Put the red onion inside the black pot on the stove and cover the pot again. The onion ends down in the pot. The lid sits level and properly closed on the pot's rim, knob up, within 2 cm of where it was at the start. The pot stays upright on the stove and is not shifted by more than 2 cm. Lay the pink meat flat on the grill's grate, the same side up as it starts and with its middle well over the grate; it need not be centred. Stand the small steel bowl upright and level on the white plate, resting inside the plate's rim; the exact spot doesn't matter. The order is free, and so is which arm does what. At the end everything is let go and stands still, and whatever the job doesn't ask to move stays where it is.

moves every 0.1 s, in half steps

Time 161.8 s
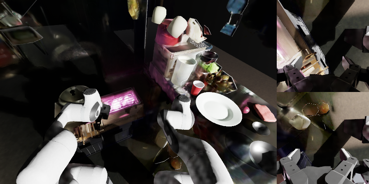C545 R558710363499600499491499400085e550623246 L435708372501600499493499400085e426623254

R513462499500498496500 L498470505495490493500
R526424500501494493500 L496440512488482486500
R540382498502492488500 L494406518482472477500
R552356496500488485500 L493386525475464471500
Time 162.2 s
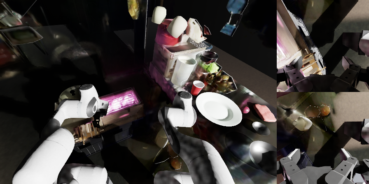C545 R560700364502600501493501400085e550624244 L434699372507600496501496400085e426623255

R560344494499488483500 L491380532472460468500
R562342494499486483500 L493382535469460467500
R570348497498486484500 L495388541467462468500
R575354499497486482500 L499394544465462467500
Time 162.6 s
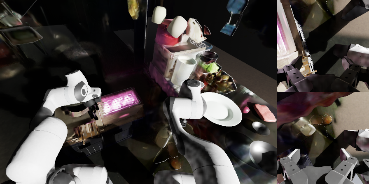C545 R567679364509600504498504400085e550625242 L432683375522597490516486402085e426620262

R592366503497486482500 L500404548461464469500
R603376509494486481500 L499412550459466469500
R608404514493486483500 L499430550461472473500
R605430519491488484500 L500446548463476479500
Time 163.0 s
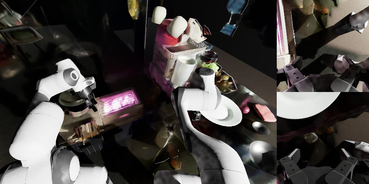C545 R582658364519598508506507400085e550624245 L432669380540589479530466411085e425616277

R602448521492488486500 L501456543466480480500
R577466518491492489500 L501468534472484485500
R579476517492492490500 L500472532474486485500
R585480517494492490500 L502472532472486484500
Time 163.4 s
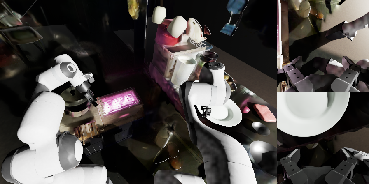C545 R594652366524597507510505401085e551622249 L432664384548583472534453419085e424615288

R598482518495490487500 L503470533471484482500
R583486518496492491500 L500478530474488485500
R586492520496492491500 L499480533474488485500
R590496523496492491500 L500478532472488485500
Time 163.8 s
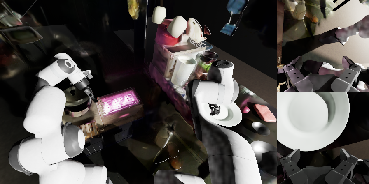C545 R605651367527596508513504401085e552620252 L432662387555576466535442426085e423616297

R602500527497490488500 L501474534469486483500
R585500523498492490500 L500478530475488487500
R589502522497492488500 L499480533474488485500
R592502523497492488500 L499478533472488485500
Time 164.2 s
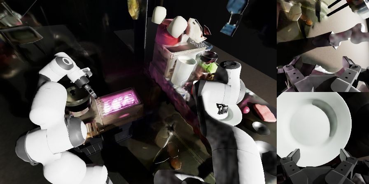C545 R616651369530595509516504401085e554619255 L432659390561570462535433434085e422617304

R601502525497492488500 L499474535469486483500
R586502520496492491500 L498480531475490487500
R589502522496492491500 L497480534475490487500
R594502524495492489500 L497478534472488485500
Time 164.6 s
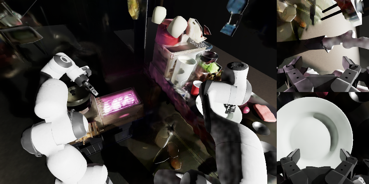C545 R629652372534593511519504402085e556618260 L433656394568560458534423446085e421619312

R603502524496492486500 L497474536472486484500
R587502522495494489500 L495480530475490487500
R591504521495492489500 L493480531475490487500
R594502524497492488500 L496478532472490485500
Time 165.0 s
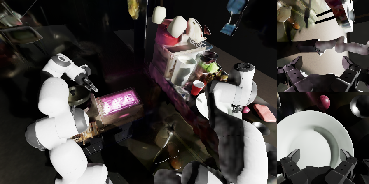C545 R641653374537592512522504403085e558617264 L433654397575550456531415457085e419621319

R605502524497492488500 L495476535472488484500
R590502519495494489500 L493482531475490487500
R593504520495492489500 L493482531475490487500
R596504523495492489500 L494478533472490485500
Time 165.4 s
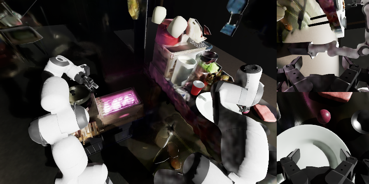C545 R653653376541590514525504403085e560616270 L433651401580540456528409469085e417623324

R599504524495492489500 L494476533472490485500
R589504522496494491500 L493480529478492488500
R578504522496494491500 L491484525480492489500
R566502523497494493500 L492484523481494491500
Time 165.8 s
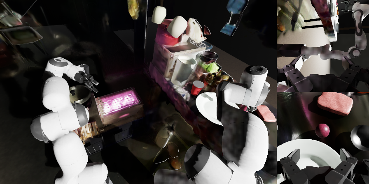C545 R664654378545588514527501404085e562616275 L433649405585531457524405479085e416626328

R556502520498494494500 L493484520484494492500
R549502519498494496500 L494486518485496491500
R544502517 L493488514486498493500
R538502514 L492490512489498494500
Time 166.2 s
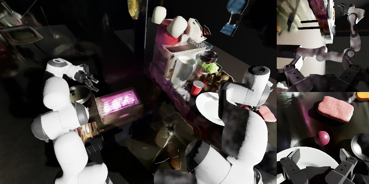C545 R670654379547587515529501404085e563616279 L433647406587526458522404485085e415627329

R536504513 L492492512489498494500
R534504514499496498500 L492492512489498494500
R534504514 L492492512489498494500
R530504514 L494492511491500495500
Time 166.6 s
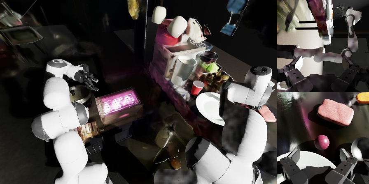C545 R673654380548587515530500405085e564616281 L433647407588523458520403489085e414627330

R524504512 L493494509493500494500
R520504511 L494494507494502496500
R515502511 L493494505494502496500
R515502509 L493494505
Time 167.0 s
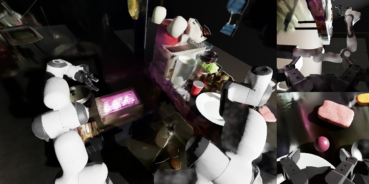C545 R674654380548587515530500405085e564616282 L433647408588522458520402490085e414627330

R514502507 L492494506
R514504507 L492498508
R512504508 L493500505
R509504505 L497500503
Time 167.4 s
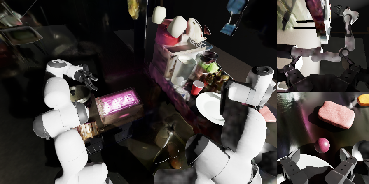C545 R675654381547587515531500405085e565616284 L433646408588520457518402491085e413628332

R504502505
hold
hold
hold
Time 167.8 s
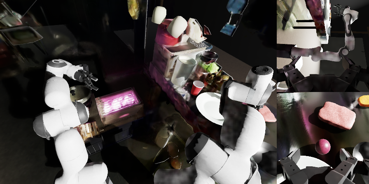C545 R676654382548587515531500405085e565616285 L432646409588520457518402492085e413629333

hold
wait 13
R497502499
R497502499
hold
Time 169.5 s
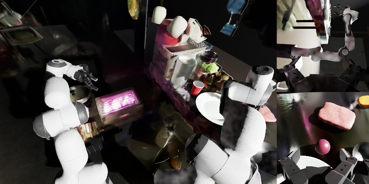C545 R676654381548587515531500405085e565616285 L432646408588520457518402492085e413629332

hold
hold
hold
hold
R506528498
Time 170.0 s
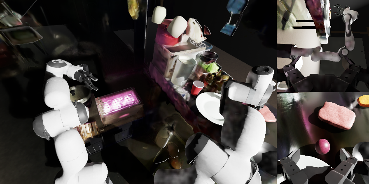C545 R676654381547587515531500405085e565616284 L432646408588520457518402492085e413629332

R511552495
R511550495
R519554499
R524548501
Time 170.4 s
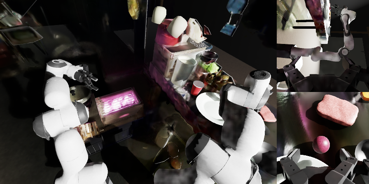C545 R676662380546588515531500405085e565616284 L433646408588520457518402492085e413629332

R526544505
R526538506
R527532508
R526526511
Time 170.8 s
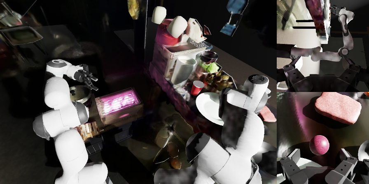C545 R678667380546588515531500405085e565616285 L432646408588520457518402492085e413629332

R527524513
R527522513
R527520513
R527520513
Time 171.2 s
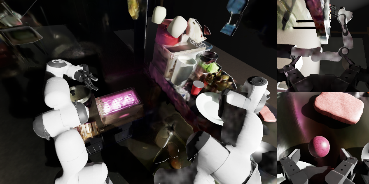C545 R679670380546588515531500405085e566616286 L433646408588520457518402492085e413629332

R524516512
R522512511
R519506509
R518504508
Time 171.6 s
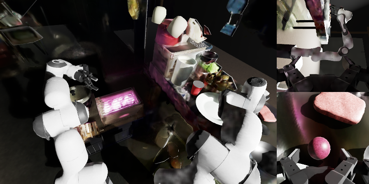C545 R680671381546588515531500405085e566616287 L433646408588520457518402492085e413629332

R516502508
R516502506
R511502506
R509500505
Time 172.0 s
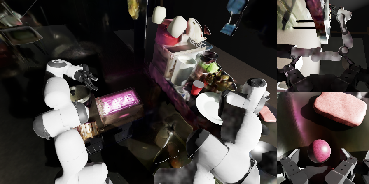C545 R681672381547587516531500405085e567616288 L433646408588520457518402492085e413629332

R504496505
R503494503
R503494501
hold
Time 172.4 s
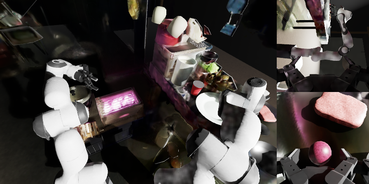C545 R682672382548587516531500405085e567617289 L433646408588520457518402492085e413629332

hold
hold
hold
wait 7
R497500499500500500460
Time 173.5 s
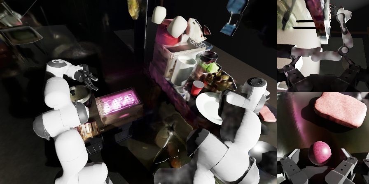C545 R682672382547587515531500405083e567617289 L433646408588520457518402492085e413629332

R497500499500500500460
R497498499500500500460
R497498499500500500460
R497498499500500500460
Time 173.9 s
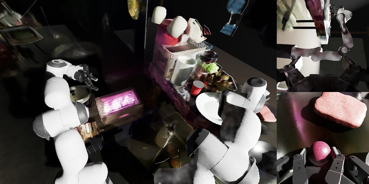C545 R682672382547587515531500405049e567617289 L433646408588520457518402492085e413629332

R498498501500500500460
R498500501500500500460
R498498501500500500460
R498498501500500500460
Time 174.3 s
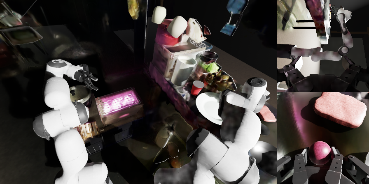C545 R682672382547587515531500405046e567617289 L433646408588520457518402492085e413629332

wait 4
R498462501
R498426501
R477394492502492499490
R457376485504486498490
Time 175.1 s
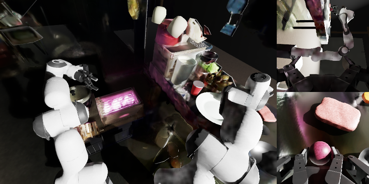C545 R681662381548587515532499405046e566616288 L433646408588520457518402492085e413629332

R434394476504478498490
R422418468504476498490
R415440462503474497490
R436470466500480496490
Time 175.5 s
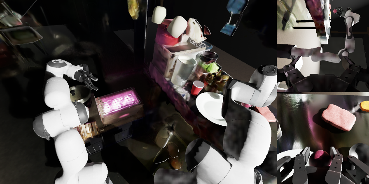C545 R673648379546586522540501409046e563616279 L433646408588520457518402492085e413629332

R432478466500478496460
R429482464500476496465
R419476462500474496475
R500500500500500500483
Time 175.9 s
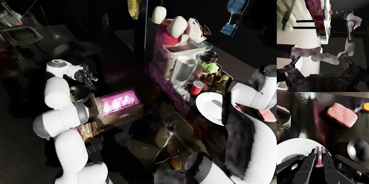C545 R662642375544585528551502414004e560616269 L433646408588520457518402492085e413629332

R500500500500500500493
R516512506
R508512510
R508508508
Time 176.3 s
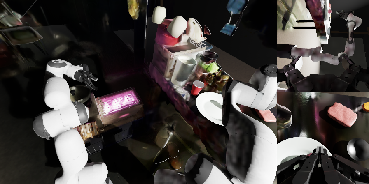C545 R662642375544586528551502414001e560617267 L433646408588520457518402492085e413629332

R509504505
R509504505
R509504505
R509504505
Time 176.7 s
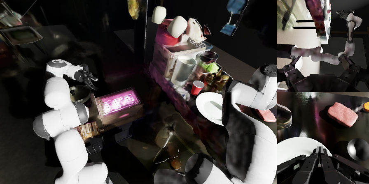C545 R662642375544586528551502414001e560616268 L433646408588520457518402492085e413629332

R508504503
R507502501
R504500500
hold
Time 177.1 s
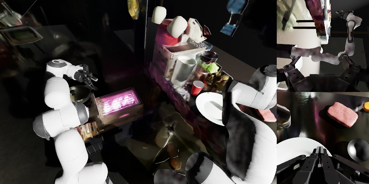C545 R663643376544586527550502414001e561616268 L433646408588520457518402492085e413629332

hold
hold
hold
hold
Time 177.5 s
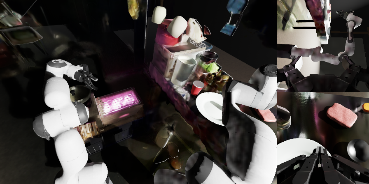C545 R663643376544585527550501413001e561616269 L433646408588520457518402492085e413629332

hold
hold
R483508505499514503540
R468516511500528504540
R450526516497542508540
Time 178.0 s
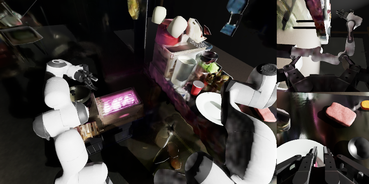C545 R662643377546585525543503410019e561616269 L433646408588520457518402492085e413629332

R439534519493550509540
R438536517493554509540
R445534514493556509540
R467522505494540507540
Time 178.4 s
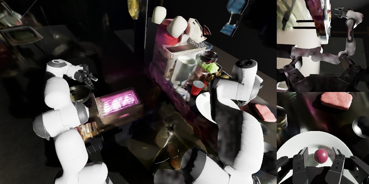C545 R652648381546588513522504402052e559616273 L433646408588520457518402492085e413629332

R473516503493538505533
R478512498493536505524
R474510500493534505514
R478506500493526505505
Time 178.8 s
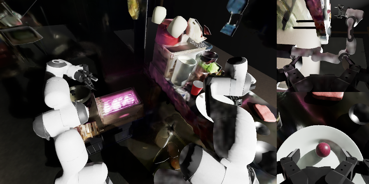C545 R647651382546589504503503400085e559615278 L433646408588520457518402491085e413629332

R483506501493524505500
R487504499493522505500
R487504499495520504500
R485504500495518504500
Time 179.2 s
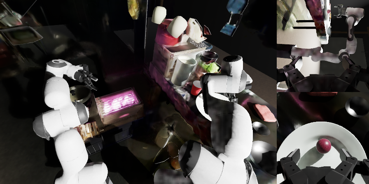C545 R645652383545590499494502400085e559615280 L433646408588520457518402491085e413629332

R483506501495518504500
R482506499493518505500
R487504499495512504500
R492500497495508504500
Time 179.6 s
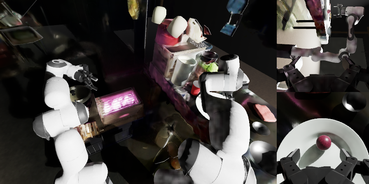C545 R643653384544590495486502401085e559615282 L433646408588520457518402491085e413629332

R496498495495506504500
R497498493495504504500
R495498493495502504500
R496500495
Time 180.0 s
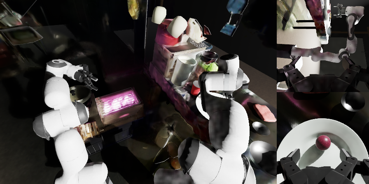C545 R643653384544590494484501401085e559615283 L433646408588520457518402491085e413629332

R497500497
hold
hold
R496502502
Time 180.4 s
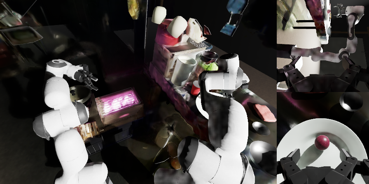C545 R643653383543590492483499401085e559615284 L433646408588520457518402491085e413629332

hold
hold
hold
hold
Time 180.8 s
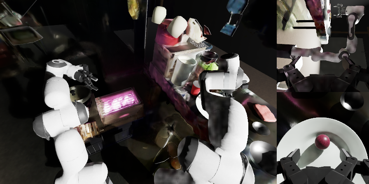C545 R642653384542590492484499401085e559615284 L433646408588520457518402491085e413629332

R513526495500500500490
R524550490502500499490
R528558489502500499494
R531566491
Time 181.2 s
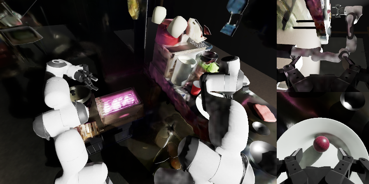C545 R645657382541591491483498401075e559615285 L433646408588520457518402491085e413629332

R529564492
R526558496
R522552495
R514538498
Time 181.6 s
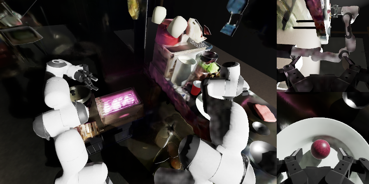C545 R649665381541591491483498401075e560615285 L433646408588520457518402491085e413629332

R513532499
R511526500
R511526500
R513528499
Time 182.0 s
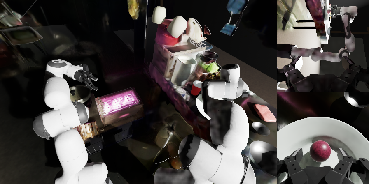C545 R650668381541591491483498401075e560615285 L433646408588520457518402491085e413629332

R513528499
R513530499
R511526500
R509520501
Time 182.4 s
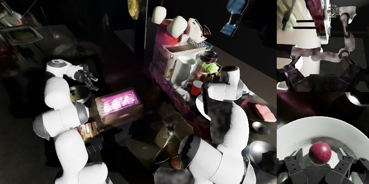C545 R651670381540591491483498401075e560615285 L433646408588520457518402491085e413629332

R507514501
R507510501
R506510500
R506510500
